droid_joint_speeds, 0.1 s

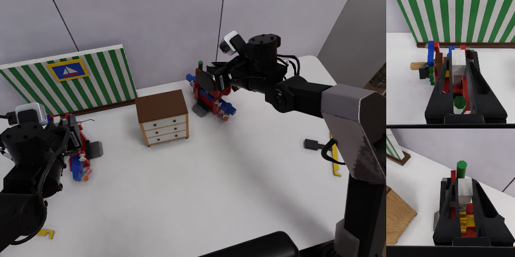R joints 14 118 -83 -13 14 -6, 531 -153 168, 80 46 -39, 49 -87 -2, 14. L joints -19 96 -52 -24 19 -5, 443 250 173, 92 5 -39, 4 -100 -3, 14. Camera 58 25 663, 51 -13 -85, -26 -97 0

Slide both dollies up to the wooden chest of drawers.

[0.20, -0.22, 0.41, -0.25, -0.61, 0.21, 1.00, -0.23, 0.10, -0.13, 0.06, 0.15, -0.05, 1.00]
